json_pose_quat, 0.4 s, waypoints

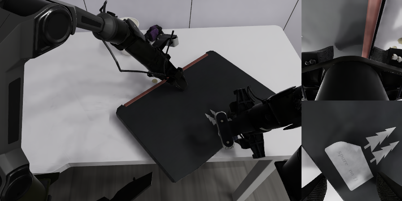R 133 -197 50, 41 9 -91, 90 12 42, 62. L 302 -62 55, -7 -60 -80, 77 47 -42, 73. Camera -184 36 593, 62 -3 -79, -8 -100 -2
{"right": {"position": [0.133, -0.197, 0.050], "rotation": [0.128, 0.639, 0.738, 0.174], "gripper": 0.062}, "left": {"position": [0.302, -0.062, 0.055], "rotation": [0.107, 0.416, 0.852, -0.300], "gripper": 0.073}}

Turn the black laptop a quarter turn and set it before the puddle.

{"right": {"position": [0.139, -0.167, 0.073], "rotation": [0.124, 0.661, 0.710, 0.208], "gripper": 0.059}, "left": {"position": [0.275, -0.075, 0.068], "rotation": [0.092, 0.445, 0.832, -0.318], "gripper": 0.070}}
